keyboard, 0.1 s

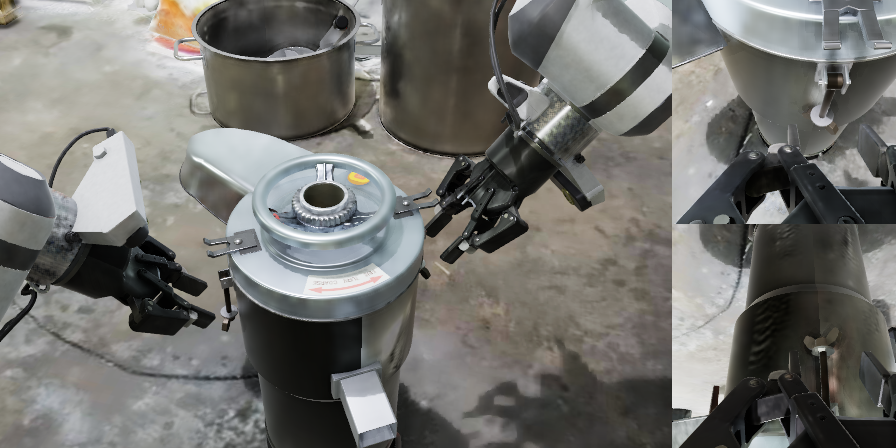R 123 552 600, -63 74 -21, 32 0 -95, 48. L -162 553 504, 64 74 22, 31 1 -95, 48. Camera 428, -1 66 76, 100 1 0

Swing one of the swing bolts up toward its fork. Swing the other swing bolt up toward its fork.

R> x1
